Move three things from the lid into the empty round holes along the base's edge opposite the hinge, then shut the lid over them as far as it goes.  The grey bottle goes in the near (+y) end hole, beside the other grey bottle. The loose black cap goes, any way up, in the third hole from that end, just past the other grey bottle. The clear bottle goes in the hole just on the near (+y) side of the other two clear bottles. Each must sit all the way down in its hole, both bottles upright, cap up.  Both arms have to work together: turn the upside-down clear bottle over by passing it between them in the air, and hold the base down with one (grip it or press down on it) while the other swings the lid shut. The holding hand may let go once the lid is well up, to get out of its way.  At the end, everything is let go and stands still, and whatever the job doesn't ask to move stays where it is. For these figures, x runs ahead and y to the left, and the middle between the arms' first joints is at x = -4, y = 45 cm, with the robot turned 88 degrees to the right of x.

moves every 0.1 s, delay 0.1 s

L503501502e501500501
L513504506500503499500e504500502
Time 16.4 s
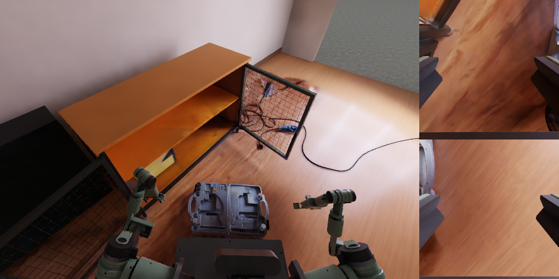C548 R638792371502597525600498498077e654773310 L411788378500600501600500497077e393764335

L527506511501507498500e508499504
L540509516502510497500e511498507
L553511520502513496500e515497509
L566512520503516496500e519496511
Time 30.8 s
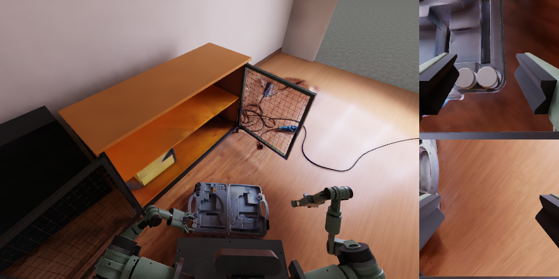C548 R635794376499597523600502496077e651773313 L471821356561579507493513401053e370772294

R472518535496502506500e478496520
R468521537495502505500e476494523
R465524537494502504500e474493524
R463526535494501504500e472491524
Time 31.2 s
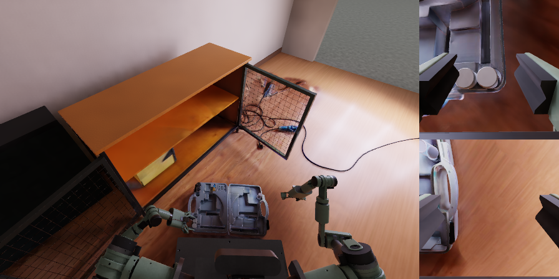C548 R625802389493598518599508493077e644771320 L471821356561579507493513401053e370772294

R460527533494500503500e471490524
R459528530494500501500e470488524
R460527526495500499500e471487522
R463526521495499498500e472486520
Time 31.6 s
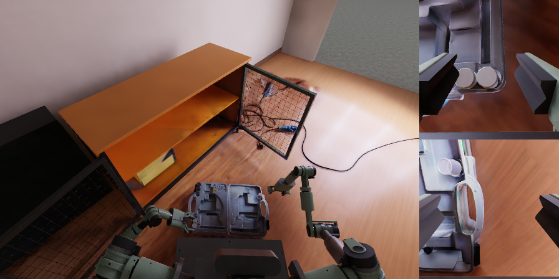C548 R609814404489599509599512491077e632767330 L471821356561579507493513401053e370772294

R467524516496498498500e474486518
R471522512497498497500e477487515
R476519509497498497500e480487513
R481515507498498497500e483488511
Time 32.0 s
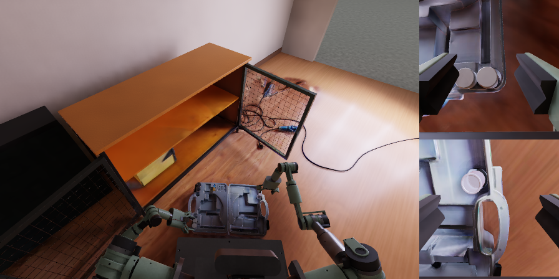C548 R594826412493600501599507493077e620761339 L471821356561579507493513401053e370772294

R487510504499499497500e488492508
R493505502e493495505
R498502501e497497502
hold
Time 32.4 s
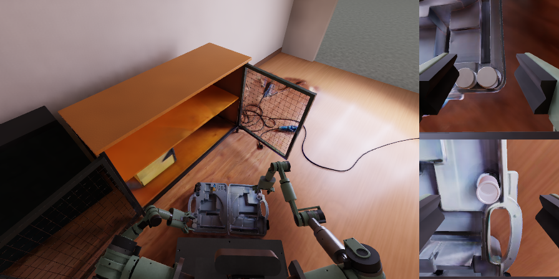C548 R590830413496600500600504494077e616758341 L471821356561579507493513401053e370772294

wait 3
R499506501499500500473
R499512502499500500473
R498513502500499500479
R498513501
